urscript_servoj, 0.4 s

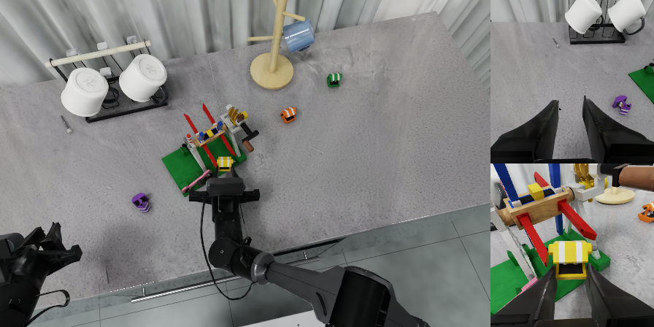R joints 52 120 -77 86 -57 -43, 431 -4 55, 94 -8 -33, -14 -98 -14, 30. L joints 15 62 -50 -32 30 34, 326 339 178, 82 0 -57, 1 -100 1, 25. Camera 141 -2 759, 39 -7 -92, -20 -98 -1
servoj([0.9085, 2.0971, -1.3353, 1.4988, -0.9900, -0.7587]) # right
rq_move(179) # right
servoj([0.2559, 1.0838, -0.8697, -0.5662, 0.5306, 0.5903]) # left
rq_move(192) # left

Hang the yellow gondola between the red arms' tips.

servoj([0.8768, 2.0744, -1.2181, 1.2561, -0.9304, -0.6065]) # right
rq_move(255) # right
rq_move(190) # left
